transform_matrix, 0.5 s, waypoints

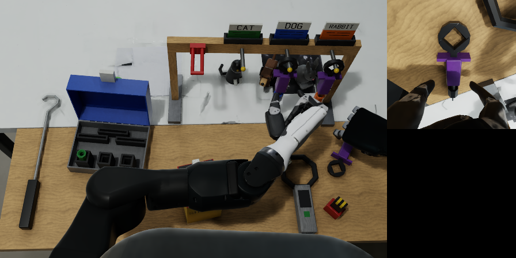R 507 -298 39, 32 -17 -93, 47 88 0, 49, tips 7 97 160, 5 164 175, 0 109 113, -18 110 112, -34 114 112. L 544 -133 168, 94 22 -25, 22 -97 -3, 39, tips 15 88 167, 17 149 174, 13 100 115, 31 105 113, 47 106 109. Camera 103 25 872, 45 3 -89, 7 -100 0
right matrix: -0.823 0.471 0.319 0.507 0.440 0.882 -0.168 -0.298 -0.361 0.002 -0.933 0.039; gripper: 0.049; thumb: 0.007 0.097 0.160; index: 0.005 0.164 0.175; middle: 0.000 0.109 0.113; ring: -0.018 0.110 0.112; little: -0.034 0.114 0.112
left matrix: 0.252 0.223 0.942 0.544 0.028 -0.974 0.223 -0.133 0.967 -0.030 -0.251 0.168; gripper: 0.039; thumb: 0.015 0.088 0.167; index: 0.017 0.149 0.174; middle: 0.013 0.100 0.115; ring: 0.031 0.105 0.113; little: 0.047 0.106 0.109

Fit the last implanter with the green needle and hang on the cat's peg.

right matrix: -0.822 0.477 0.310 0.518 0.446 0.879 -0.170 -0.302 -0.354 -0.002 -0.935 0.010; gripper: 0.046
left matrix: 0.252 0.222 0.942 0.544 0.028 -0.975 0.223 -0.134 0.967 -0.030 -0.252 0.168; gripper: 0.046
